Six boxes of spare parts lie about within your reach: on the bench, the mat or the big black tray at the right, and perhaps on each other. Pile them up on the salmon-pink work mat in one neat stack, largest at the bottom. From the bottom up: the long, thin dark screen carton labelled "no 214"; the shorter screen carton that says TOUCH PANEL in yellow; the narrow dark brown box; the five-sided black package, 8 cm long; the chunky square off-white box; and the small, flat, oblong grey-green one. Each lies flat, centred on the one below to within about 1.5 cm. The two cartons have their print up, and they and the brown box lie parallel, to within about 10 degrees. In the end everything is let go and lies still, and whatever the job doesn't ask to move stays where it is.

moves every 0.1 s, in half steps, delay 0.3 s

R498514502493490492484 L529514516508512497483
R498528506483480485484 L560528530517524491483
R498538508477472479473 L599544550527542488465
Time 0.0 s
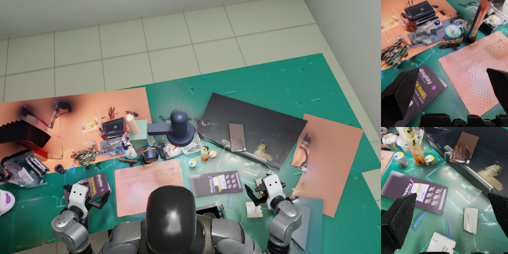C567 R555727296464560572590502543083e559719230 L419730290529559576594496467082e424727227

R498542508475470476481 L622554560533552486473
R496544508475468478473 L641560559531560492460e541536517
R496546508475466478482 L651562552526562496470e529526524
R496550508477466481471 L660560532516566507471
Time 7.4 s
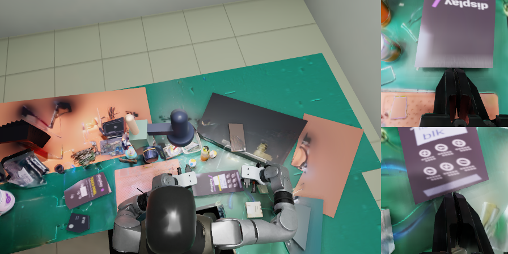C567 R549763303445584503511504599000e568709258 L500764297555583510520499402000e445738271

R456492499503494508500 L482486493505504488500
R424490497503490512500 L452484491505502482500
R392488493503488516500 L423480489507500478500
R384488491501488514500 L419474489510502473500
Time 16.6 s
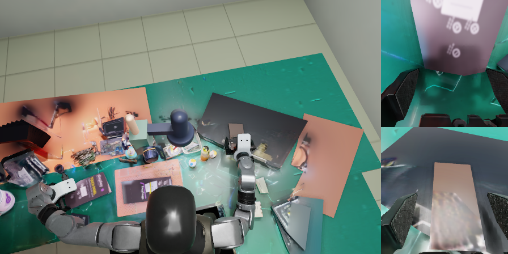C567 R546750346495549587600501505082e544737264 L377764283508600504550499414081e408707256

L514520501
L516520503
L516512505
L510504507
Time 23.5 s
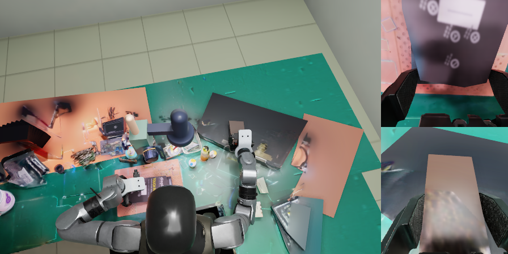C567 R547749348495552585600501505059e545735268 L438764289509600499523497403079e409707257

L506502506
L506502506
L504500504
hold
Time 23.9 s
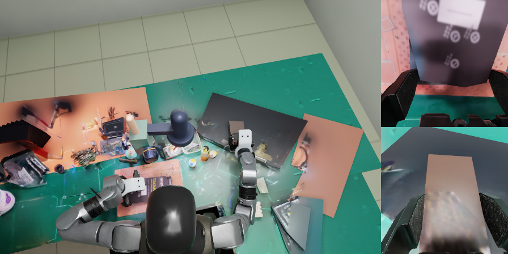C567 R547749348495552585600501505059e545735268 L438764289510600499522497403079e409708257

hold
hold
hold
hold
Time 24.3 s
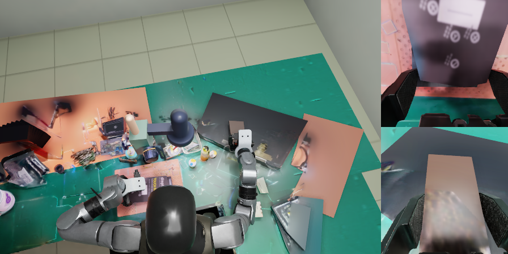C567 R547749348495552585600501505059e546735265 L438764289510600500522498402079e409708258

R494502464502490500490 L502502500
R489502427502480500490 L502504500
R477496384508466502490 L500504498500500500514
R470486366514458503490
R459482357516452503490 L490498497
R451480357516448503490 L484492497
R426482369518440505490 L476478495
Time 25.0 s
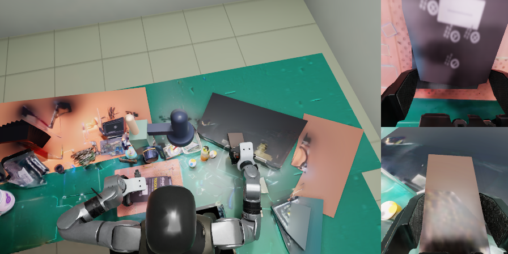C567 R546753329482553583598503520059e548734249 L439764289510599500521498402081e409708257

R409484380520434505490 L472466494
R377492416518426505490 L456454499500502502500
R351502443510424505490 L446450503500506502500
R337510480506426504490 L415464515502514504500
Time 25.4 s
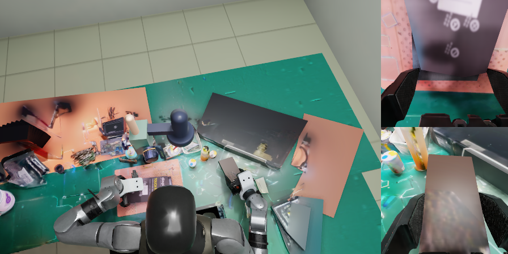C567 R535750305453545576586503551059e548729228 L435762288509600501521499402081e408703254

R334514498500432504490 L394480525504520506500
R332518497496434500490 L376484528510526507500
R334528488488438495490 L367488514509528509500
R337532474487440489490 L378496462504528498500
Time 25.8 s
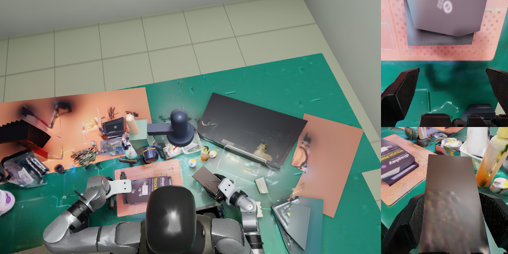C567 R508749302422536552555498584059e548730232 L421758286506600495516494401081e407695248

R338532464487440485490 L394498429503528490500
R345530450487442479490 L420502397501526482500
R351532445488444475490 L439498390503528478500e506500468
R389542451489458477490 L458500401501522480500e503492486
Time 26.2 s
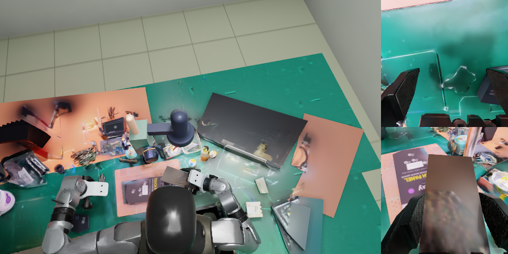C567 R478749302410539519520497598059e543737254 L401758281507600496500496400081e407697241

R422554459489470481490 L471498420503516480500
R465550476493486490490 L489498459505508486500
R483534487498494496490 L496498476500502494500
R494522494 L501500488
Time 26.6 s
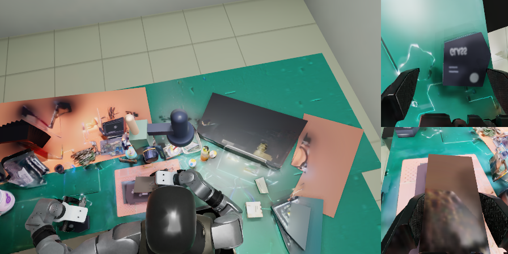C567 R457754295413550493493501600059e532738270 L392759264517598495485497401081e408699236

R496518494
R496510494 Le498488506
R496506494 Le498488506
R496502494
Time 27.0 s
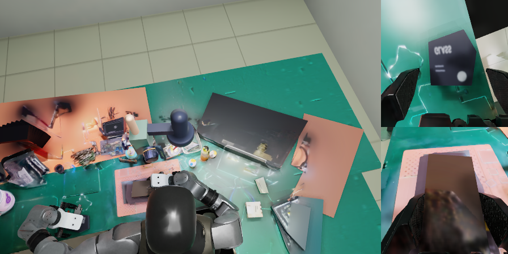C567 R455759294414551491490502599059e530739271 L391759262519598495483498401081e408699237

R496502494
R496502494
R496502494
R496502496
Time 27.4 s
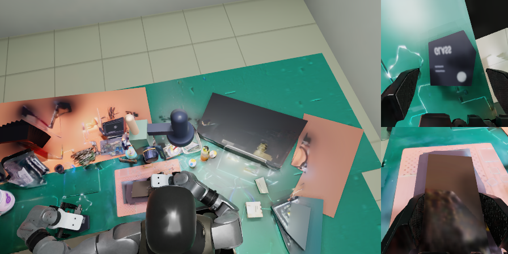C567 R455759294414551491490501599059e530739270 L391758261520598495484498401081e408698237

R496500496
hold
hold
hold
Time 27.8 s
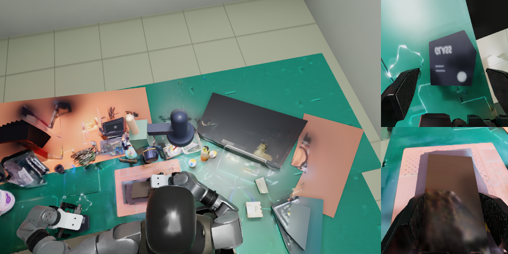C567 R455759294415551490490501599059e530739270 L391758261520598495484499401081e408698237

hold
R500502500500500500518 L500510500500500498500
R500504500500500500518 L500520500
R524482504500500500519 L502528496498502496500
R548460505498500500507 L503534486494502496500
R588452506500514504505 L501534486494502496500
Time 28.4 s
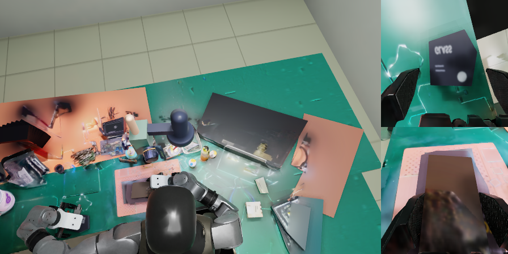C567 R455759293414551490489501599074e531739270 L391759263520598497485500401081e408699238

R612460501499528510500 L501534484494502496500
R636476499501542512500 L501522486494502498460
R642478503505550516500 L501512484494502500460
R648482503509554515500 L501504490496502500470
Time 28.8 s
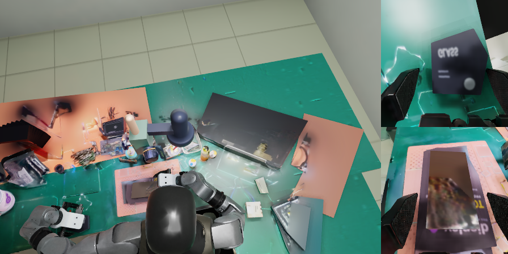C567 R468756293414551496498503600081e539737263 L392765263523597497485501401081e408704240

R650482505511558515500 L502502496498502500475
R654482502511564509500 L502502496498502500475
R658486498508568504500 L500502496498502500475
R661492486502574498500 L500488496
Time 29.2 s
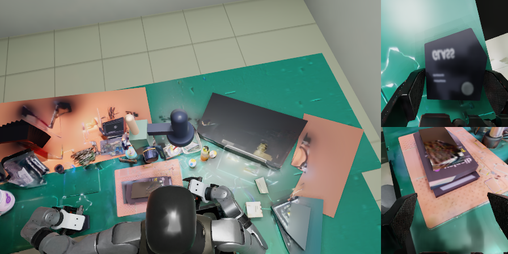C567 R494755291414545524530506595081e550731238 L392766262524597496485500401063e408705241

R663492482500580494500e450444411 L502472494
R662494470495584490500e439448424 L502460502
R663498462491586487500 L503456520506500500490
R659502454487584487500 L501472520508500501490
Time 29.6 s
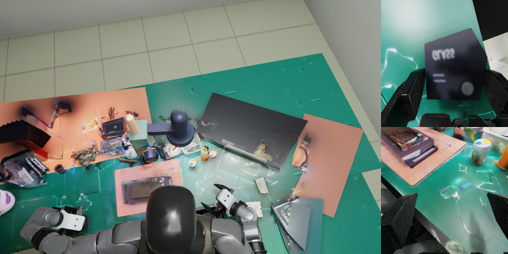C567 R521755288433544559568506573081e547719218 L392765258524597492484496401063e408704241

R655502452485584487500 L501486518508500499490
R625502456487568489500 L501494516506500498490
R597504462487554491500 L501496508
R558504474490530495500
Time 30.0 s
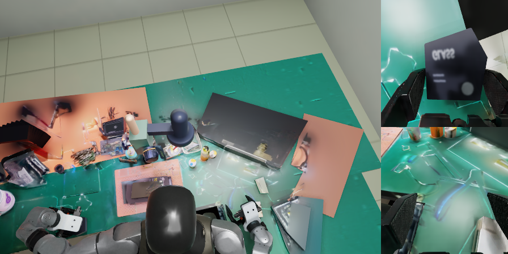C567 R547755281473552581596504529081e537713208 L392760260523597493484497401063e408699239

R533502482492514498500 L500498506
R517500487496506498500 L500498506
R513502487496504498500
R513502487
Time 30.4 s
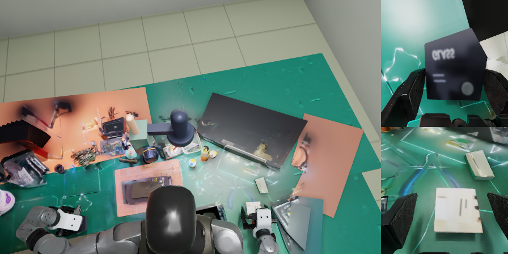C567 R558755278492555583600502508081e534711206 L392760261524597494484498401063e408700239

R511502489
R509500491
R506498494
R504500498
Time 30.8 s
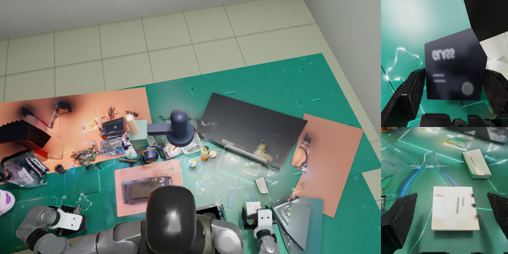C567 R559756277494556582600501506081e534711206 L392759261524597495484499401063e408700240

R502500500
hold
hold
R498518502500498500500 L506496536502500506490
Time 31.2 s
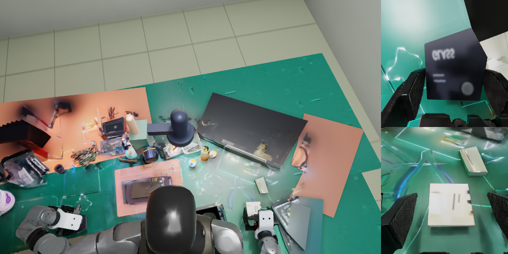C567 R560755276495557582600501506081e534711206 L392759261524597495484499401063e408699240

R496536506500496500500 L512494571501498512490
R494550504498496500495 L523490610503498516490
R492554499498496500495 L530490626505496516490
R494536498498498500460 L553488618503492512490
R494520498498498500460 L572488599498490508490
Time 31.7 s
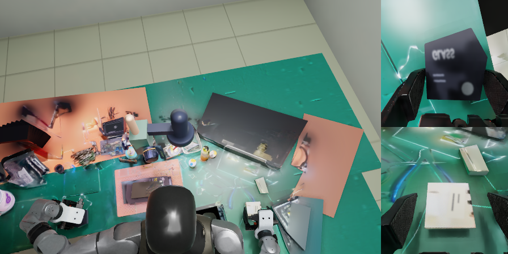C567 R560759277494556583600501507080e534713207 L393758271517598495484498401063e407697243

R494508500498498502465 L599488558492490498490
R494506500500498502477 L616482539493490490490
R494506500500498502477 L627482512491492487490
R494506500498498502477 L637476517497492486490
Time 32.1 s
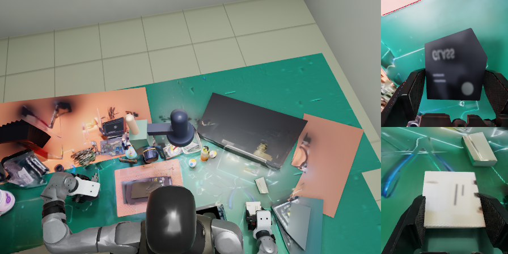C567 R560763277494557582600500507052e534715208 L405754293512599501487502401063e407695250

R494488500 L640484503497494490490
R494468500 L641492495499494492490
R496456502 L635500484496494496490
R502448506 L627508482496494500490
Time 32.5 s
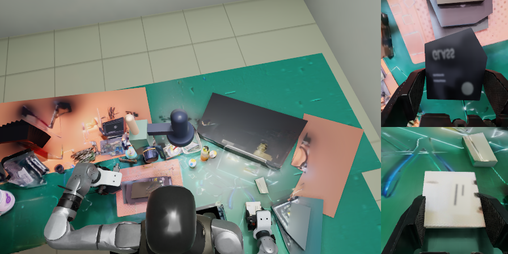C567 R560763277494557582600501507052e535715208 L428751296521598498491500400063e408697254

R504464506 L593522484498494502490e525542574
R504480502 L559532488500494504490e525526556
R504490502 L523534489498494506490
R504492502 L516524497
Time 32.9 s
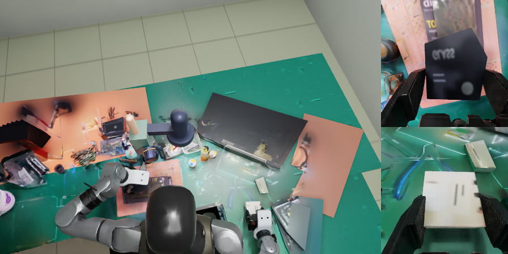C567 R558757276492558581600502508052e535711207 L452750295526597497492499400063e410705263

R504492502 L504516504
R504492500 L505512512508502499490
R504494500 L505506512508504499490
R502496500 L505500512508504499490
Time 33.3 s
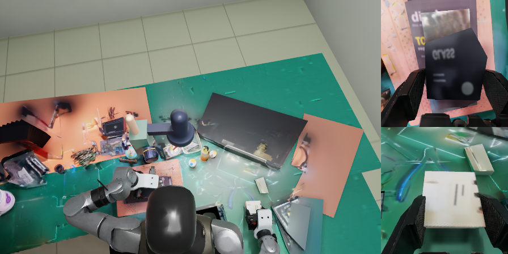C567 R559757277492558581600502508052e535711206 L455756292523597494496495400063e412708268

L507500510506504498490
L507500510506502498490
L507500510506502498490
L507500510506502498490
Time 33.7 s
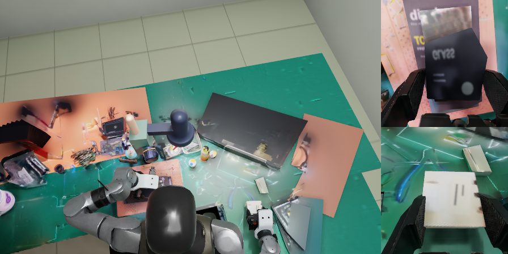C567 R559756277493557582600502508052e535711206 L454757292523597495495495400063e412709268

L507500510506502498490
L507500510506502498490
R469496520502482500490 L504500506506502498519
R435492540506464500490 L500500500506502498519
R392490563508440502490 L494476502506502498515
R367492574508426504490 L494448508508504499500
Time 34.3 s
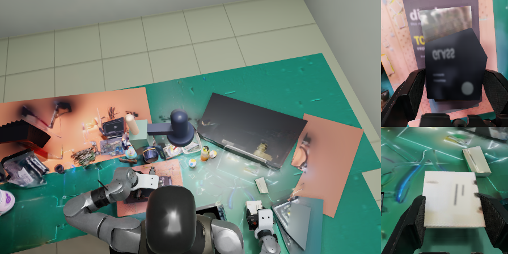C567 R559756277492557582600501509052e537711207 L454757292523597495496496400066e411708267

R348490565508414506490 L483442515509498487500
R341490548505410508490 L475448518510494475500
R337490518503408512490 L462464530513486459500
R336488500503406512490 L459466548521480447500e489462425
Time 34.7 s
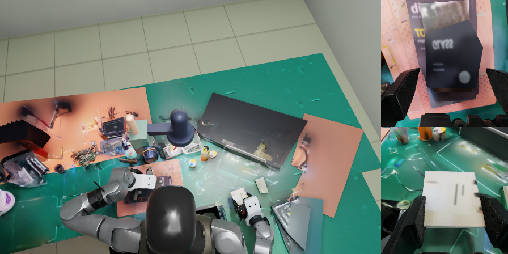C567 R538752291457551575587500550052e545715214 L451752291524597496497496400080e410705262

R337486474503406514490 L447458547526472443500e495476426
R338484460501406514490 L441442544532468444500
R338484458499416508490 L434428522529466458500
R336486462496426500490 L428416503524466471500
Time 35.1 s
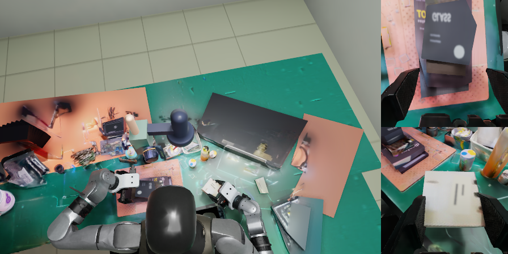C567 R510749294420543542546501589052e554723230 L442752290548588498512492401080e407701249

R339488476495448488490 L439424486515472485500
R342492488493462478490 L451434485513476489500
R354504501492480467490 L470458492510486497500e506482474
R365512512496490464490 L486478499506494498500e501474488
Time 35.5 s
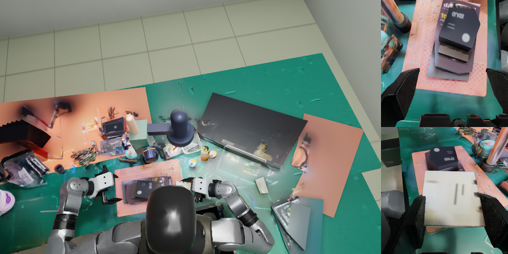C567 R481743291408538503503499600052e550732255 L431741290564575519532496405080e408702237

R409530512496498466490 L498488506506500500500
R447540511500500474490 L499488510508500499500
R479538513503502484490 L498494506
R485526509504500492490 L498496504
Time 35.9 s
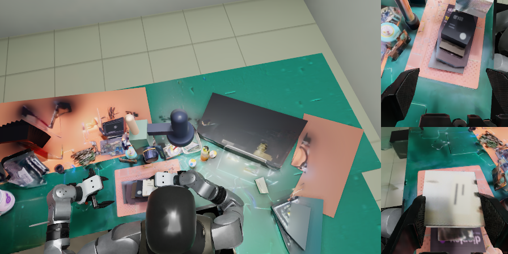C567 R455741292414550492492502600052e533735277 L428737288564573523537497407080e409700233

R490514507508498499490 L498496502e500480500
R492512503508498499490 Le500478500
R492508503508498499490 L500496502
R494508504506498498490 L500496506
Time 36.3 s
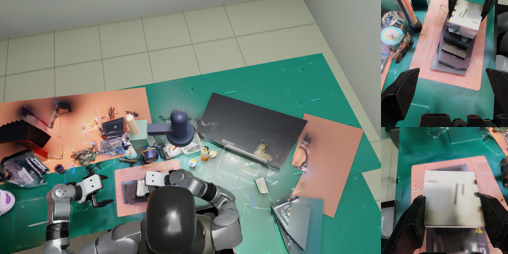C567 R454748293418556493495505600052e527734279 L428737289564573524537498407080e409699233

R496504506506498498490
R496502504506498498490 L500504498
R498502502506498496490 L500504498
R498502502506498496490
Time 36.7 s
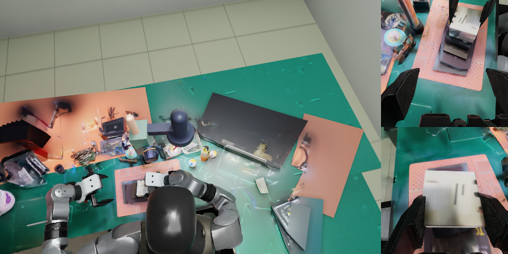C567 R453749293417556493494504600052e528735278 L427736289564572525537500407080e409697233

R498502502504498496490
hold
hold
hold
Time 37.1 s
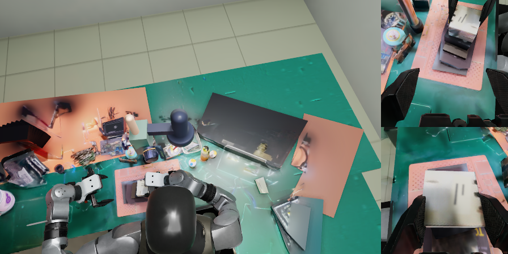C567 R453749293417556493494503600052e528735278 L428736289564572525537499407080e409697233

hold
hold
R500500502502500498531
R500500500502500500531
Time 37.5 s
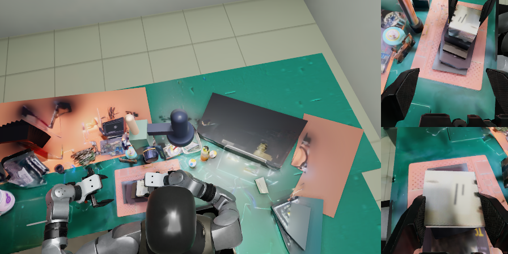C567 R453749293418556493494503600052e528735278 L427736289564572525537499407080e409697233

R522476501502500500524
R542452503502498502506
R566442504502502504500
R576444499500502506500
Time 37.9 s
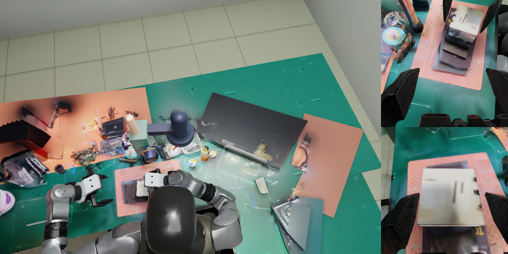C567 R454749293419558494494502600081e529734279 L427736289564572525537499407080e409697233

R604486501499512510500
R628526500499518514500
R642542509503528514500
R637528523511530517500
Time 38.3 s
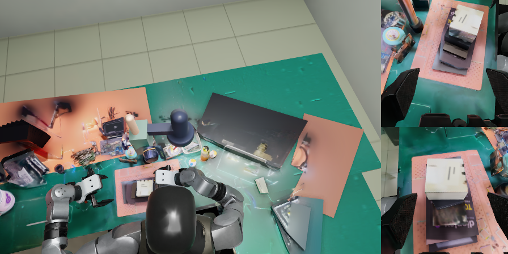C567 R468743294418558497498503600082e539732273 L427736289564572525537499407080e409697233

R641518551510544507500
R648510571506556498500
R647496589501570492500
R648490597495578488500
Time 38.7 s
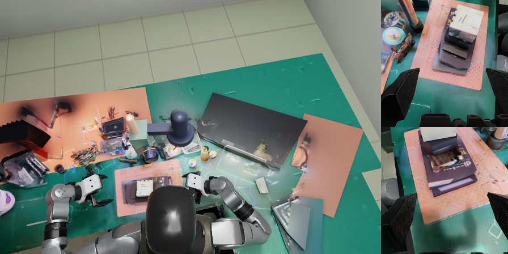C567 R494754295417554512519507598082e555730253 L427736289564572525537499407080e409697233

R655492584491584485500
R666500567489586483500
R674506531493584488493
R676512503495578490493
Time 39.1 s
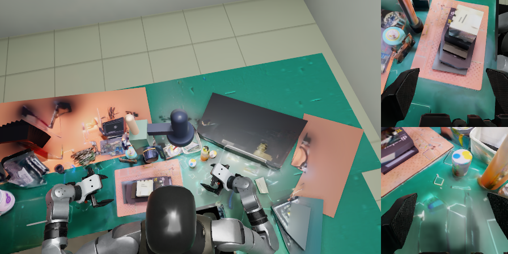C567 R520754311434560545559506580082e558727245 L427736289564572525537499407080e409697233

R672516477498568494488
R665514464502560494492
R631510464504546494492
R604502470504534494500
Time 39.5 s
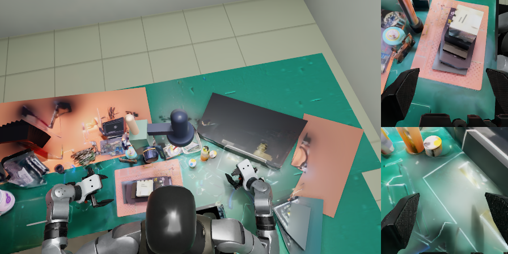C567 R548758313464567565590505544072e557726239 L427736289564572525537499407080e409697233

R561496484502518494500
R533494492502508496500
R514494495
R512494497
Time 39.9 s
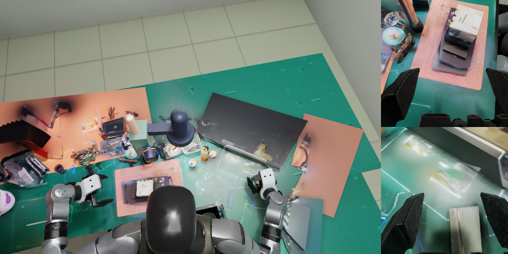C567 R566760307481567572597504523065e556726234 L427736289564572525537499407080e409697233

R510494497
R510494497
R508494497
R504496498
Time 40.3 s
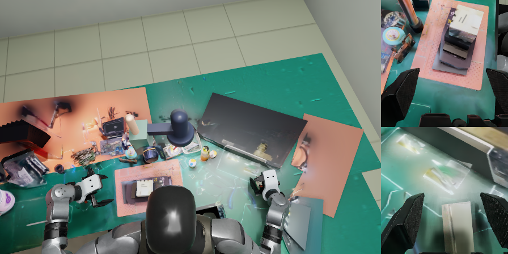C567 R567760307481566572597503522065e556726233 L427736289564572525537499407080e409697233

hold
hold
hold
R500512500
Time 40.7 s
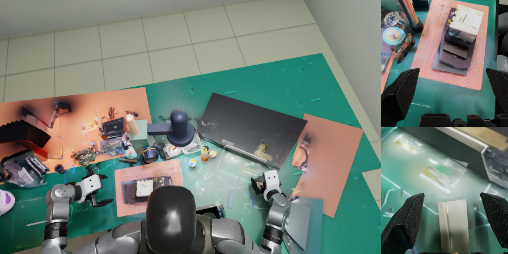C567 R568760307482566573598502522065e556726233 L427736289564572525537499407080e409697233

R500524500
R500536498498498500494
R498542496498498502494
R498528500500498500460
R496518500500500502460
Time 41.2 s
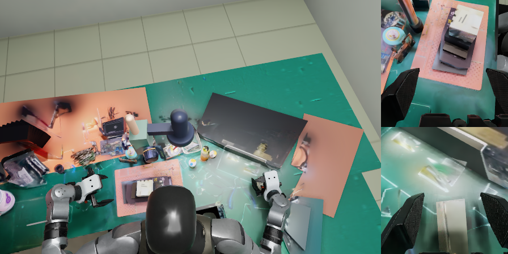C567 R569762307483567573598501522063e555726233 L427736289564572525537499407080e409697233

R496508500498500502466
R494506500498500502476
R494506500498500502476
R494506500498500502476
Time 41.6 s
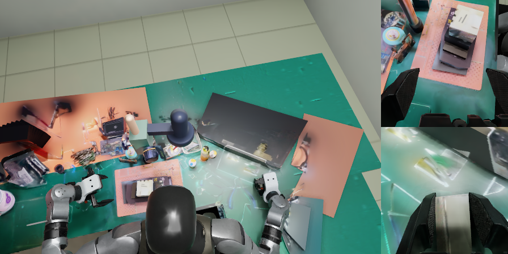C567 R569765306482566573597501523037e555727233 L427736289564572525537499407080e409697233

R494488500
R494470500
R496458500
R502454502
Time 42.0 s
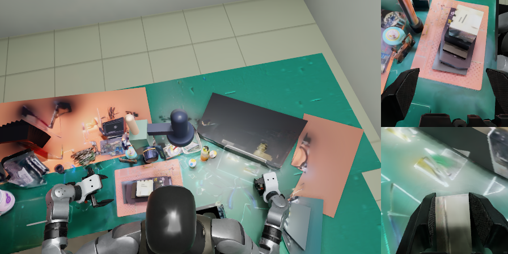C567 R569765306483567572598501522037e555726233 L427736289564572525537499407080e409697233

R502470502
R504482500
R504490500
R504492500
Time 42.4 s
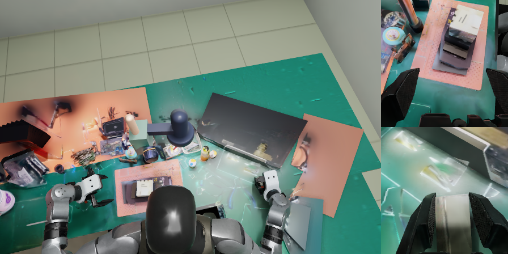C567 R568759307482567572597502523037e556725233 L427736289564572525537499407080e409697233

R502494500
R504494500
R502496500
hold
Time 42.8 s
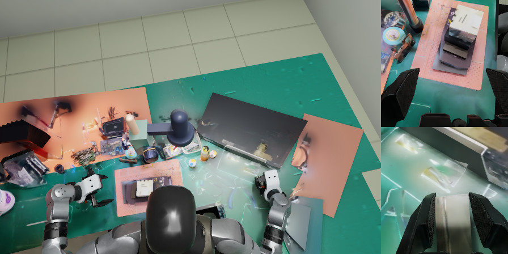C567 R568759307482567572597502522037e556725233 L427736289564572525537499407080e409697233

hold
hold
R465496512498486498490
R431492522496472498490
